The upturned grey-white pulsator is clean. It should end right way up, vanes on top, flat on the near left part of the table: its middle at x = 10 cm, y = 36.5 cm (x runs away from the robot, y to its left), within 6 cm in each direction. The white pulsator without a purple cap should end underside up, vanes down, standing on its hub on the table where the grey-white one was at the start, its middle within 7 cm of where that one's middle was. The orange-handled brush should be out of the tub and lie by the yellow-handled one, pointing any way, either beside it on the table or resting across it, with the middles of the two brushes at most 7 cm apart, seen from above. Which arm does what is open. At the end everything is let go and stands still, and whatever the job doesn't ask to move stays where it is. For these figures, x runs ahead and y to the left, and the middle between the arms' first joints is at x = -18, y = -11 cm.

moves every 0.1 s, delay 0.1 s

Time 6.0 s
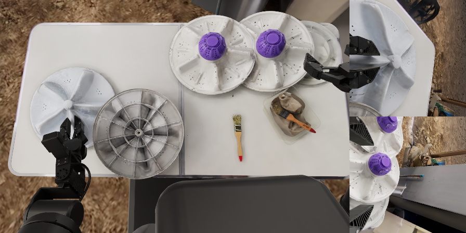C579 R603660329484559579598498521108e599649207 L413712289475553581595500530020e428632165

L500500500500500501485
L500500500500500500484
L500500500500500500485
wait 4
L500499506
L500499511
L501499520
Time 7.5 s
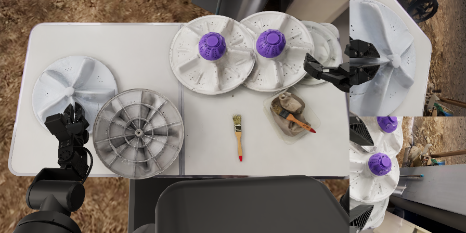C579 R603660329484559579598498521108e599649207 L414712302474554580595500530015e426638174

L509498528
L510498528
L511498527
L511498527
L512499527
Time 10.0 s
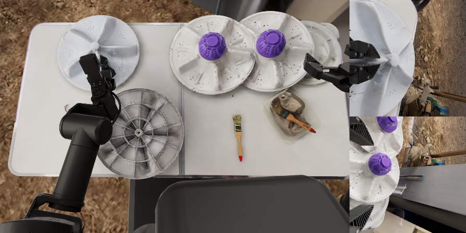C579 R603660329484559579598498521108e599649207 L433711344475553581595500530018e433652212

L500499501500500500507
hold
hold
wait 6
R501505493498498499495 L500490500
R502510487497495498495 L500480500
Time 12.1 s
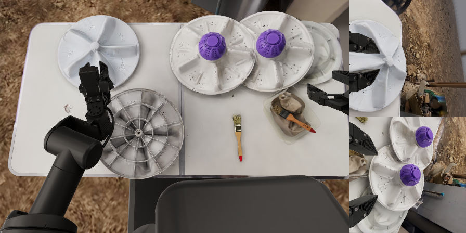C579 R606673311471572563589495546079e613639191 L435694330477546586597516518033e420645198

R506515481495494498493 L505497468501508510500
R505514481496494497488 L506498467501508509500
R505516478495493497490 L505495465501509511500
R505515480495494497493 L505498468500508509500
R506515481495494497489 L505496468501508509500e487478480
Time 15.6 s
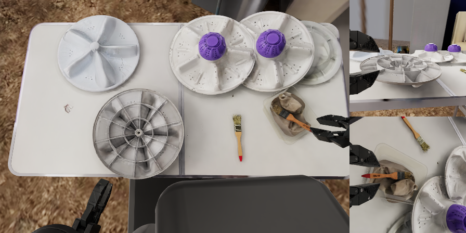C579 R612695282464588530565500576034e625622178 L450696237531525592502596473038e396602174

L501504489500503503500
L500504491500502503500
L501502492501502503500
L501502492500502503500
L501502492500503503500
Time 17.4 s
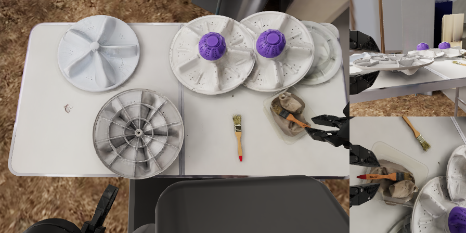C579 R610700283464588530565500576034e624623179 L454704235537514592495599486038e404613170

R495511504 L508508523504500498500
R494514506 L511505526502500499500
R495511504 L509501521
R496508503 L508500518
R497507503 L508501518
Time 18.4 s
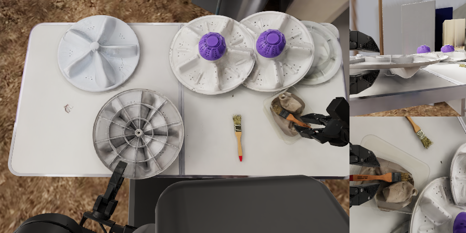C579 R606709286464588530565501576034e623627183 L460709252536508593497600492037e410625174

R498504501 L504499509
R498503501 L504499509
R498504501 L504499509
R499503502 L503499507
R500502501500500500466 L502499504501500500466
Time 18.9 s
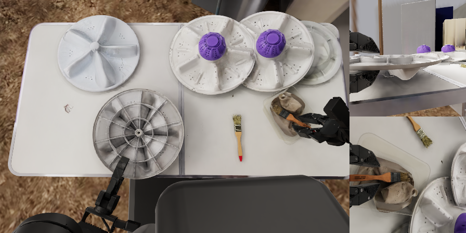C579 R605711287464588530565501576034e623628184 L462709256536508593497600492034e410626175

R500500501500500500466 L501500502501501500466
R500500500500500499475 L500500501500500500474
R500500500500500499490 L499504500498500500486
R500500500500500500490 L499504500498500500486
R500500500500500500490 L499504499499500500486
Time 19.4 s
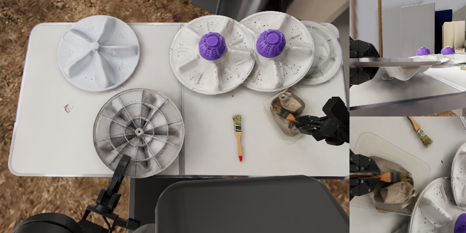C579 R605711287464588530565500576011e623628184 L463708257537506593498600495015e410626175

L499504499
L499504499
L499503499
L499503499
L499503499
L499503499
L499503499
L499503499
L499503499
L499503499
L499503499
L499503499
L499503499
R501490500501501500490 L498491497502500499490
R501480500501502500490 L497479494506500497490
R499475500501503501490 L482478496505495498490
R497475499501504501490 L469484503502490499490
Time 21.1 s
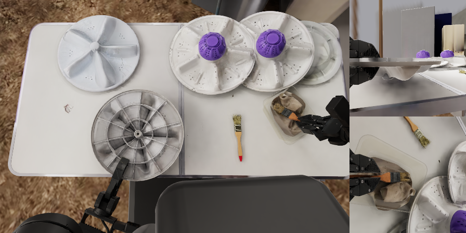C579 R606706287465588531566500575011e623627183 L461704255536503593499600497015e409625174

R497478499501504501490 L467489503501490500490
R493482497502506501490 L469489503501491500490
R489485496503508501490 L465489503501490501490
R486487494502508502490 L466488504501490501490
R484491493502510502490 L466488504500490500490
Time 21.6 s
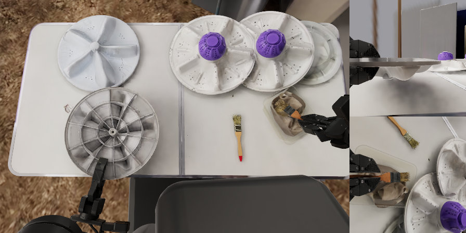C579 R602697285467587537574499568011e619628177 L444701255518505598499600495015e407619171

R480495492503512502490 L465488504500490500490
R477498491503511502490 L466488504501490501490
R471500488504513503490 L476478504499494493490
R467500486505516503490 L484467504497497485490
R461501483504518504490 L488463504495499482490
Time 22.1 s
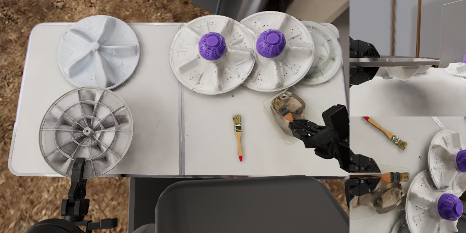C579 R593694282476583550587496549011e604633168 L428696255503510599508599490015e403610170

R461500484504518504490 L488466504494499483490
R460501485504518505490 L489468504493499484490
R461502484504518505490 L490469504492498484490
R465507486504515505490e461483476 L490470505491497484490
R470513487503513504490e475481480 L490472505490497484490
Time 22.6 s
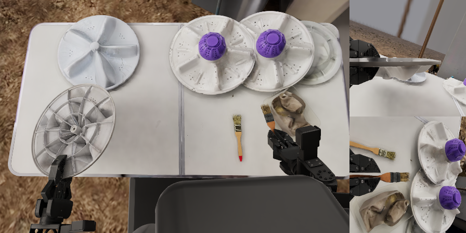C579 R577694275491578562598497518011e577633155 L421682256503524597538589477015e391588178

R482526488501508502490 L490472505491496485490e505455490
R484535491500505503490 L488472505491495486490e511457483
R493540494499503501490 L487473507491494487490
R495539498e517507506 L488474508492494487490
R498525500e525506506 L493481507496496492490
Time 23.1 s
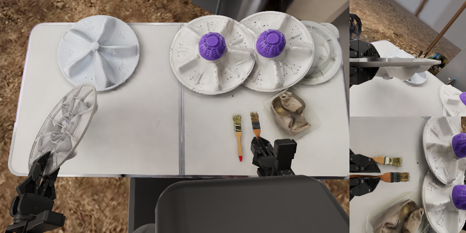C579 R570709271496576565600500506011e570629150 L416672257503542590563569465015e393567175

R500519500 L493482507496496492490
R499520501 L492480508492494487490
R499519500e517505507 L488477509492492486490
R499513501e523503506 L489477509493491487490
R500505502500499500514 L490480508493491487490
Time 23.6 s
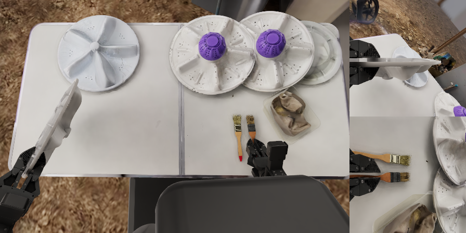C579 R570719271497576565600500506011e579632153 L410664259503555584581548466015e398553174

R498502501500499501514 L491481509493491487490
R499500500500500500512e518499503 L490483509494490487490e513478501
R500500500500500500505e522498504 L490484509494489487490e513480501
R499487501 L489486508495489487490
R499475501 L490488507496489487490
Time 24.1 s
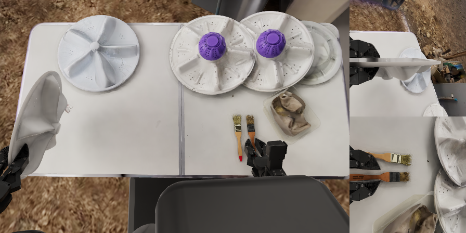C579 R570719271496576564600500507023e587631155 L404658261503565576595521479015e404542175

R501466501 L491491506498489488490
R501464499e519488496 L492493506499490488490
R501472500e521490499 L495495505500493492490
R501472500 L493496504501492492490
R500468499 L490497503502488488490
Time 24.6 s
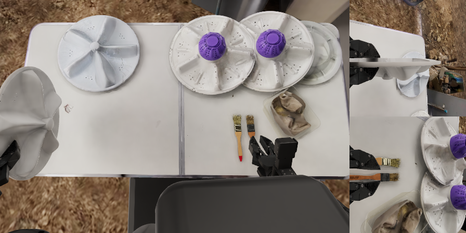C579 R569704271496576565600500507023e591628153 L400656262503568573600499496015e406538177

R500477500 L489500503503487486490
R500492500e513496501 L490503502503488486490
Re515496503 L491505502505488486490e495517488
L491506501506488486490e495521486
L491508501507488485490
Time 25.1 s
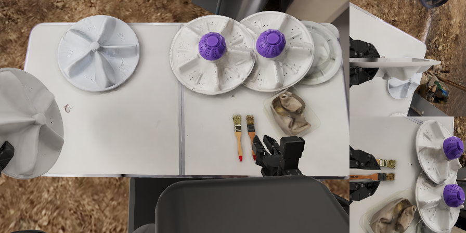C579 R570697271496576565600500507023e594626153 L395658261503564577595474518015e404543175

L491510500507489485490
L492512500508490485490
Re511497503 L493513500509490485490
Re512497503 L493515500509491485490
L493516500509491485490
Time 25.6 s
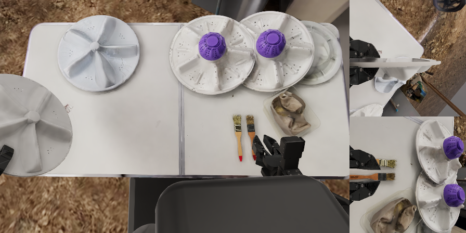C579 R570697271496576565600500506023e596626154 L392665260504552585579446529015e400556170

L494517500510492485490e495537490
L495518500510493485490e497538490
L495520501510493485490
L495521502510493484490
L497523502509494484490
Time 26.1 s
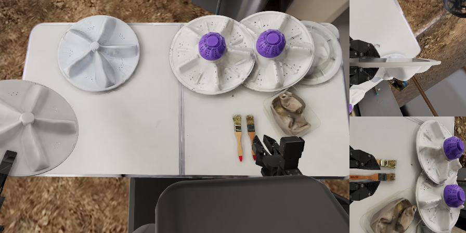C579 R570697271496576564600500507023e597625154 L389675258504537593556422528015e397573167

Re507498502 L497523503509495484490
Re507498502 L498525503509496483490
L498526503509496483490
L498526504507497484490
L499523505506497486490
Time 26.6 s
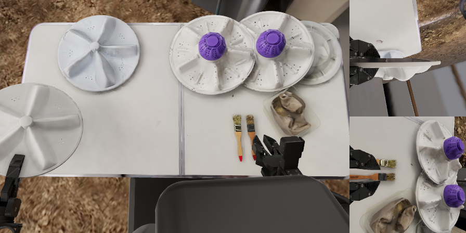C579 R570697271496576565600500507023e599625155 L387688256504521598527406519015e396592169

L499516505505498489490e506529503
L500513505503499492490e506523502
L499511504503499494490
L499509504503499494490
L499507504502499495490
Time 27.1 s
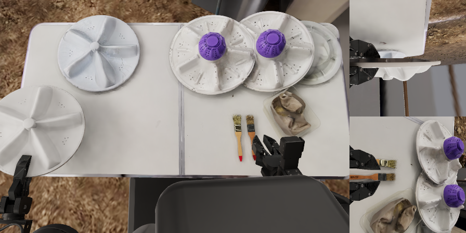C579 R569697271496576564600500507023e599625155 L388697257505515599509402515015e398604172

L499506504501499497490
Re506498502 L500505504501499497490
Re507498502 L500505503502499496490
L499505503502500496490
L499503504
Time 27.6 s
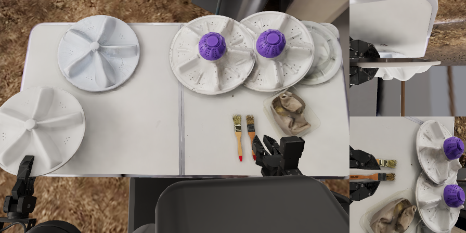C579 R570697271496576565600500507023e600625155 L388701257505514599502401514015e399609173

L499500504
L499498504
L499498503
L500497503
L500497504
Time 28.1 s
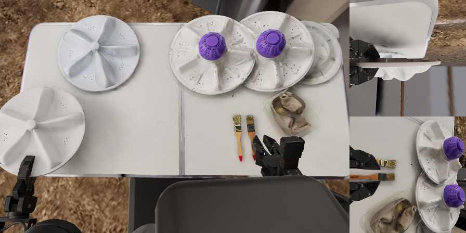C579 R569697271496576564600500507023e600625155 L387702257505514599501401514015e399610174

L500498503
L499498502
L499498502
hold
hold
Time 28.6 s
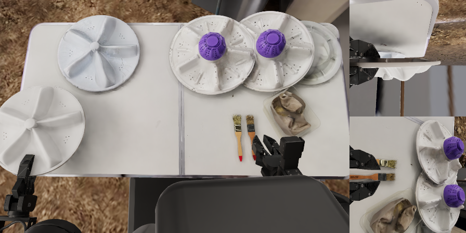C579 R569697271496576565600500507023e601625155 L387701258505513599501401513015e399611174

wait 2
L501510501
L502520503
L503525502
L502525502
L501520501
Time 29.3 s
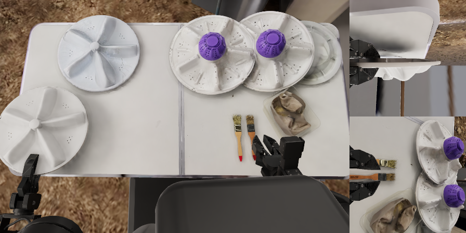C579 R569697271496576565600500507023e601625155 L387708258505513599501401513015e401616176

L501514502
L501507503492500500518
L502502504484500500518
L502498502481500501528
L503501499480501501520e484462494
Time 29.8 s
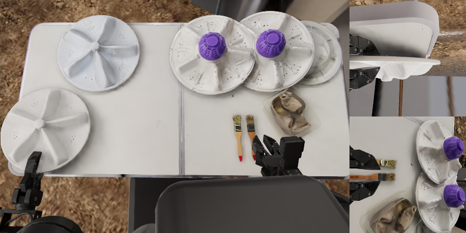C579 R569697271496576565600500507023e601625155 L387713260504527596501404527029e399614177

L503502497480501501521e486464497
L500501496480500501513
L502502493480501501512
L502503491480501501507
L500504483481501501500
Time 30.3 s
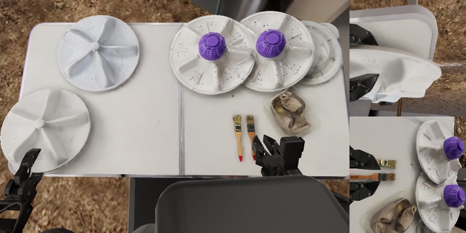C579 R569697271496576565600500507023e601625155 L387715259503559581502419559054e392596177

L500503478483501501500
L498503468488500501493
L498502465493500501493e506488485
L497499462496500500486e510490480
L498494469499500500489
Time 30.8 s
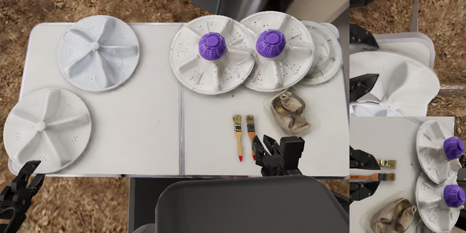C579 R569697271496576565600500507023e601625155 L387715247503574567503433574051e392586175

L497495478500499501492
L499481485503500500491
L500465490507500499493
L498477490504500500495
L499495492
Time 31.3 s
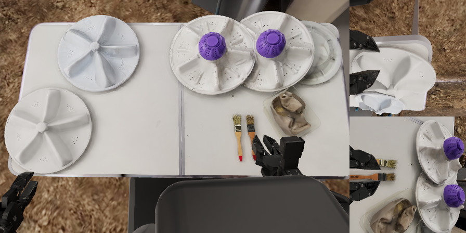C579 R569697271496576565600500507023e601625155 L387705240503569572503428569038e396580168

L501501497
L500502497
L500502497
L500502497
L500501497
L500501497
L500501498
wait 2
L504492508500501503500
L508483516500503506500
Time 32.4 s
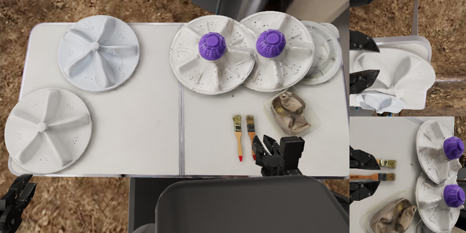C579 R569697271496576565600500507023e601625155 L387704239503570571504428570037e397578167

L514473528501505509500
L516469533501506512500
L518473535501506512500
L518480533501506510500
L516485528501505508500e501506498
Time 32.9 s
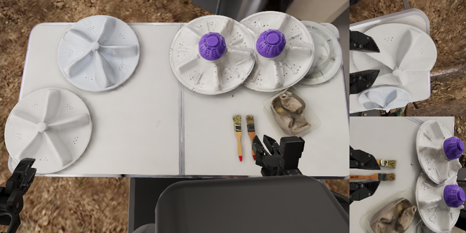C579 R569697271496576564600500507023e601625155 L393693252496571571524432569037e399574165

L517491530501505509500e497513502
L517494534501505510500
L520496534501505508500
L519497533501505508500
L520499534501506509500
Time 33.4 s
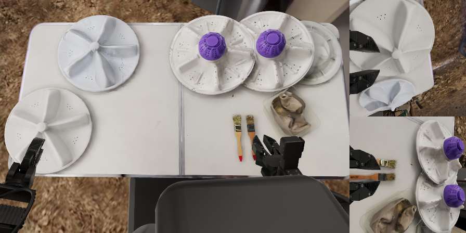C579 R569697271496576564600500507023e601625155 L399690267490570571542439567037e395580170

L521499534501506509500
L521499534501506509500e489527527
L521500535501506509500e490527530
L518499534501505509500
L518499534501506510500
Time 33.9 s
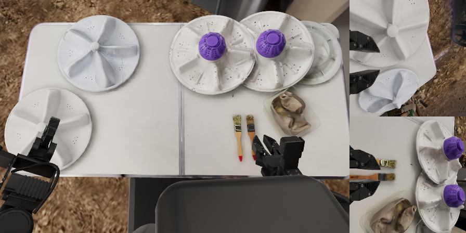C579 R569697271496576564600500507023e601625155 L408690283484568572558448562037e389592183

L519500535501506510500
L518499534501506509500
L518498535501506510495
L518499536501506510495e510535507
L518498537502505509500e513537503
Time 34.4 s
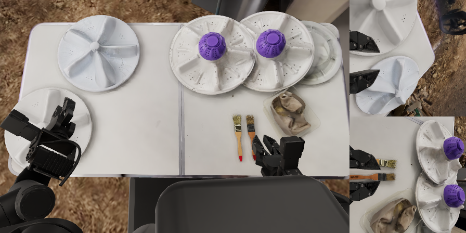C579 R569697271496576564600500507023e601625155 L416691299479565573573461556035e386603200

L516498537502505509500
L517499537501505510500
L516500535501505510500
L517502535501505509500
L517505535501505510500
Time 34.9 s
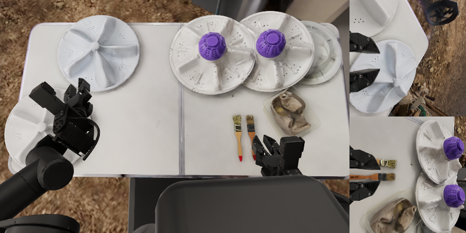C579 R569697271496576564600500507023e601625155 L423692315474561575584476548033e394620205

L517505534501505510500
L516506531501505509500
L513505528501504508500
L511505523500503506500
L509503519500503505500
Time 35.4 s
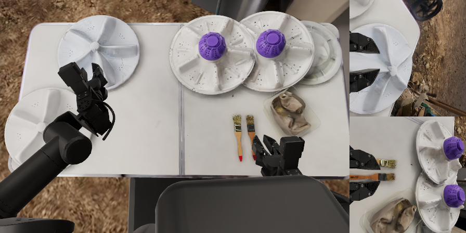C579 R569697271496576564600500507023e601625155 L430696330471557577591491541033e402632214

L506501512501502503500
L505501510501501502500e509508504
L505503510500502503500
L504501510
L504499509501501502500
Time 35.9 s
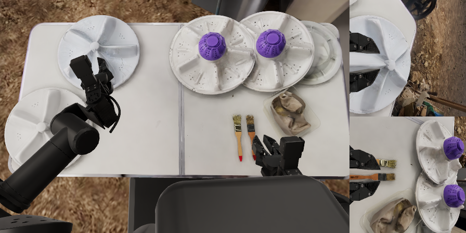C579 R569697271496576564600500507023e601625155 L433698335470555578592497538033e406636218

L505501508500501502500
L505502507500502502500
L504501508
L504501505500501501500
L502500503
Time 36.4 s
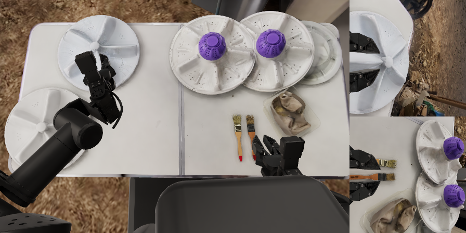C579 R569697271496576564600500507023e601625155 L434699339470554579593500536033e408638221

L501499502
hold
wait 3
L499508503
L497516506
L495519506
